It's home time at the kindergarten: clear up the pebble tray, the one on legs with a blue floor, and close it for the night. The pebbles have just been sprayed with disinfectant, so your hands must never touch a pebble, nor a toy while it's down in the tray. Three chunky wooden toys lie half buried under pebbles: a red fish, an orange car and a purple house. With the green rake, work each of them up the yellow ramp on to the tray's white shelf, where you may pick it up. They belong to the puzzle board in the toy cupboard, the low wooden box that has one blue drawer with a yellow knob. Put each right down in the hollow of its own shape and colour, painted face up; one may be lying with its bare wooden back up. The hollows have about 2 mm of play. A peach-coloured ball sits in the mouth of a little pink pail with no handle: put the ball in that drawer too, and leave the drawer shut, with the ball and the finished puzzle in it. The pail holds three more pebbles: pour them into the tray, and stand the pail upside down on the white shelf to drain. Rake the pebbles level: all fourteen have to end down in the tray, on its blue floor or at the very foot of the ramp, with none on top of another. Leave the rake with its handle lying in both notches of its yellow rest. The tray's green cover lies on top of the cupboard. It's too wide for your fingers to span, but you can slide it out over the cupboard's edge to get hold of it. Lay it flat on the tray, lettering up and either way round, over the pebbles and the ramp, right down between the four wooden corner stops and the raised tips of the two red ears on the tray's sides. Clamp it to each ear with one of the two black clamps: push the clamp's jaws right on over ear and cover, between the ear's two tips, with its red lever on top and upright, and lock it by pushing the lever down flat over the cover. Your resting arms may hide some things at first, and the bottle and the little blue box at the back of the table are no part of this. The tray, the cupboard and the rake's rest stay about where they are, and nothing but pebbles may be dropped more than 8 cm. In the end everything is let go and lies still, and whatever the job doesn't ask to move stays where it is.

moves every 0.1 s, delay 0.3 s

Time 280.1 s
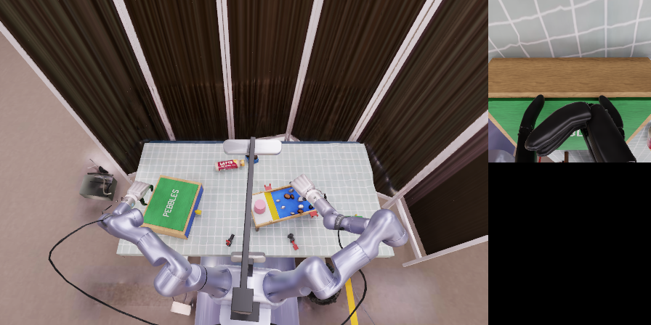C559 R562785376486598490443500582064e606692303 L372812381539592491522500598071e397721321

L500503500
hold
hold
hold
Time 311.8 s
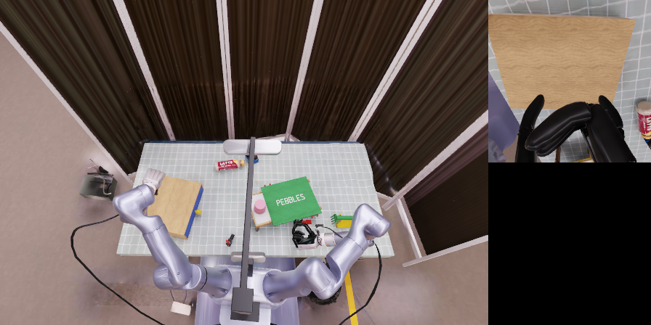C559 R556798340470521593452581466015e602706314 L395780382517598497518500598070e419680325

R504498512506485487490
R504499513505485487490
R505499514506485487490
R505499515506485487490e484486506
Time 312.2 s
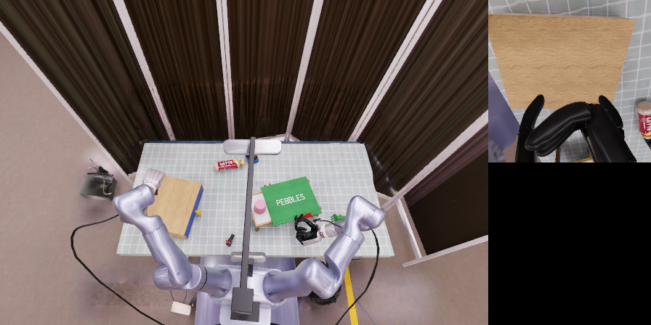C559 R558797344456522587474590464015e595698319 L395780382517598497518500598070e419680325

R505500515505486487490
R504499518506485487490
R505500518506485487490
R505502518506485487490
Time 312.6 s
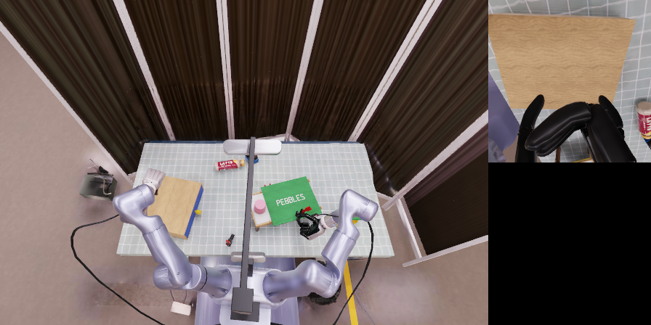C559 R560798349443527578499594467015e588693322 L395780382517598497518500598070e419680325

R505503518505486487490
R506503519505486487490
R506503519505485487490
R506503519505485486490
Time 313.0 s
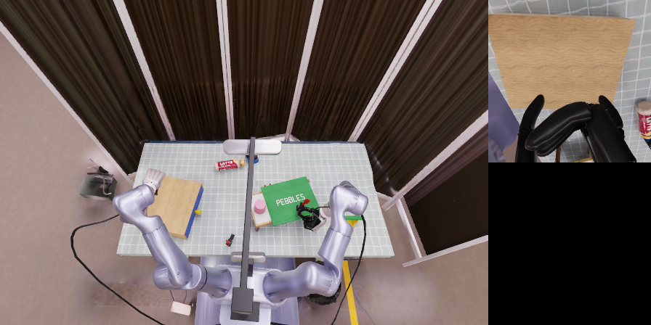C559 R562798356434533567522595476015e580690326 L395780382517598497518500598070e419680325

R505504519505486486490
R505504520506485487490
R505503520505485487490
R503501512503491492490
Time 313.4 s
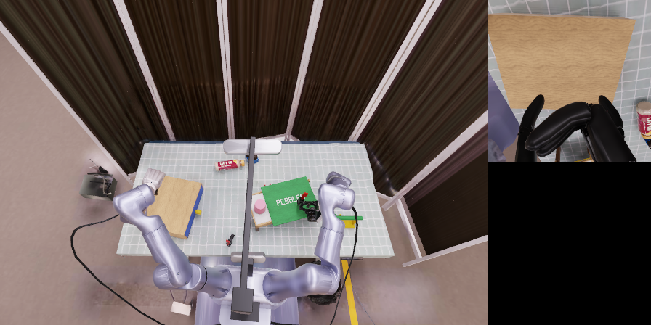C559 R565800363428542556543589488015e571690329 L395780382517598497518500598070e419680325

R502501510503492493490
R504503510503491492490
R503502512503491492490
R502501508502495496490
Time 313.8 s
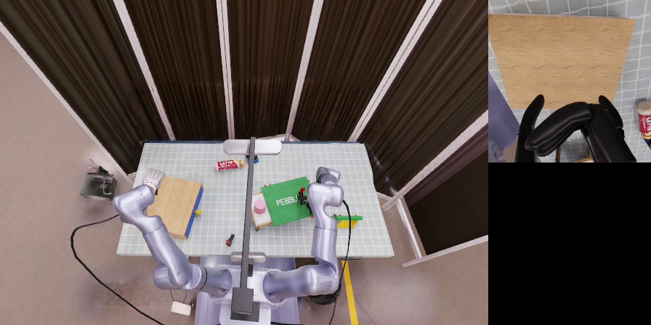C559 R567801369427550546557582501015e564691331 L395780382517598497518500598070e419680325

R502501507502496496490
R502501507502495495490
R501500508502494495490
R502500508502494495490
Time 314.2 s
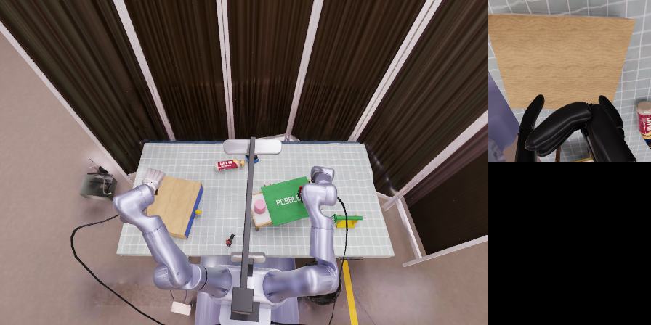C559 R569801373427555541563577509015e560692332 L395780382517598497518500598070e419680325

R503501508502494495490
R501501507502496497490
R500500504
hold
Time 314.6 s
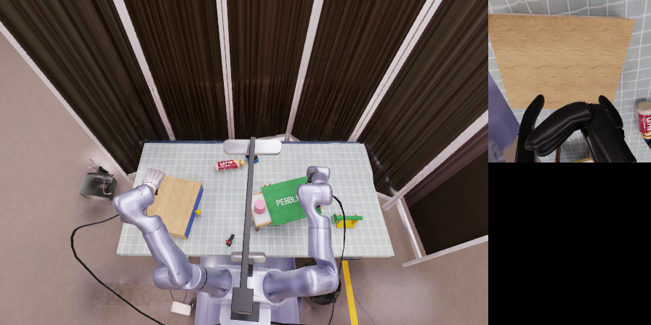C559 R570802375428559537568572515015e557692332 L395780382517598497518500598070e419680325

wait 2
R507498488
R515497474499500501490
R518495471499502502490
R518495473500503502490
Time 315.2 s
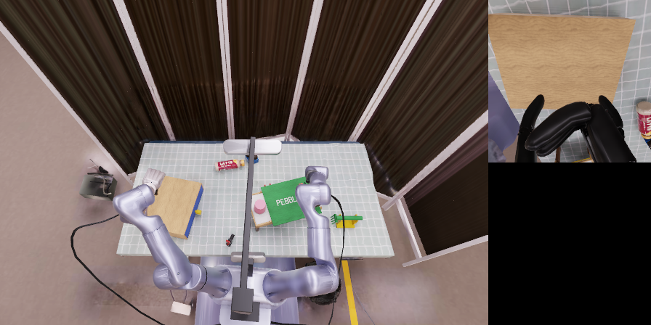C559 R570802376428560536568571518015e556692332 L395780382517598497518500598070e419680325

R518496471500502502490
R517497472499502502490
R517500473
R518502471501502502490
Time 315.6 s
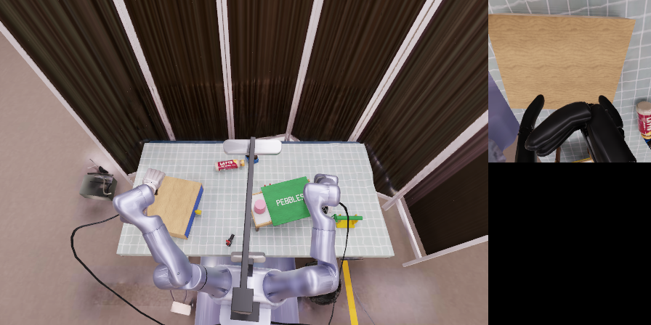C559 R576801364427559536567572517015e561686329 L395780382517598497518500598070e419680325

R516503472501502502490
R515509476501503501490
R512513480
R511514481501502500490
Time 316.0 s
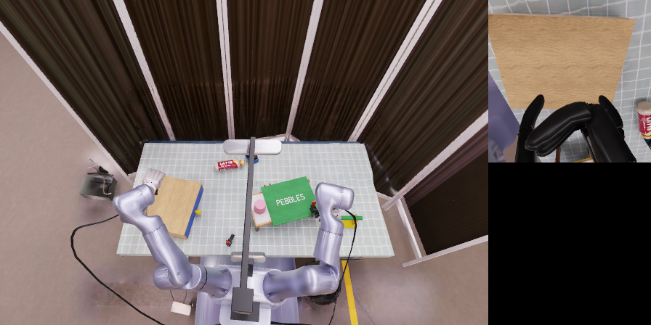C559 R583801351427558536566574515015e569682325 L395780382517598497518500598070e419680325

R506508490
R502509496
R500512500
R500513499
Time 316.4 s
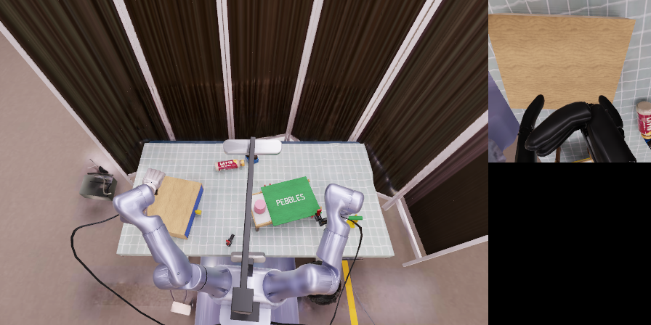C559 R588806343428557539566574514015e575683324 L395780382517598497518500598070e419680325

R500511499
R500508500
R500508500
R500508500
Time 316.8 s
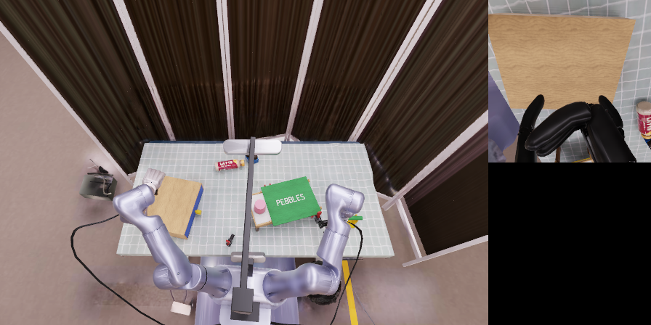C559 R588810343428557539566574514015e576686325 L395780382517598497518500598070e419680325

R499508500
R499507500
R500504501
hold
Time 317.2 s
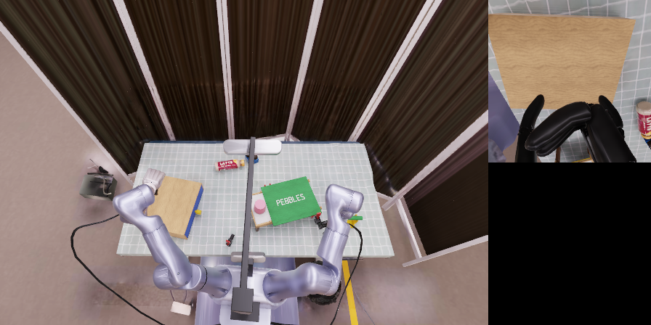C559 R588813343428557539566574514015e577688326 L395780382517598497518500598070e419680325

hold
hold
R498500502
R497500505
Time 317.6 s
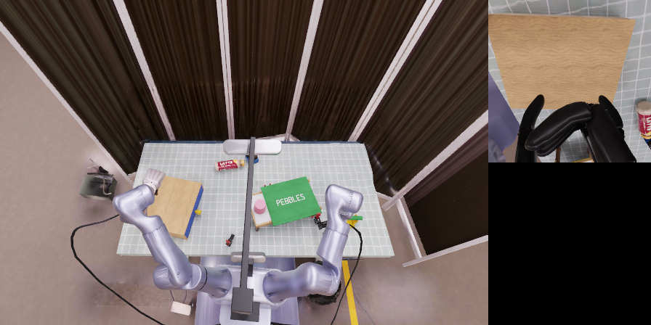C559 R589814343428557539566574515015e577689327 L395780382517598497518500598070e419680325

R496500507
R497500508
R498500507
R498500506
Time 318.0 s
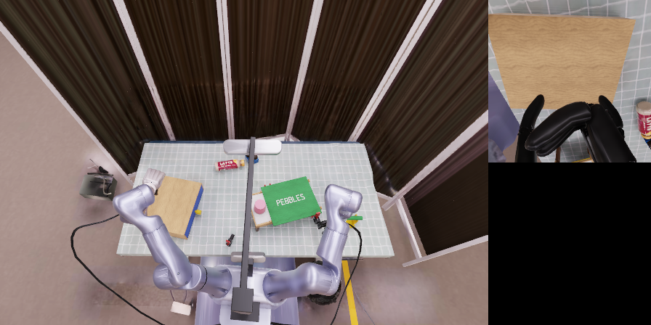C559 R588815344428557539566574514015e577690327 L395780382517598497518500598070e419680325

R498500507
R498500507
R498500507
R498500506
